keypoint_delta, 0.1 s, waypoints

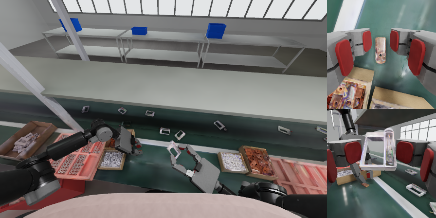R 70 644 269, -78 -16 60, 61 2 79, 32. L -173 841 354, 36 93 9, 19 2 -98, 39. Base. Camera 881, 1 73 69, 100 -1 0

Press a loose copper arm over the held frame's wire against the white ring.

R500499500505502507495502493 L500503501501499495499499503 B500500500
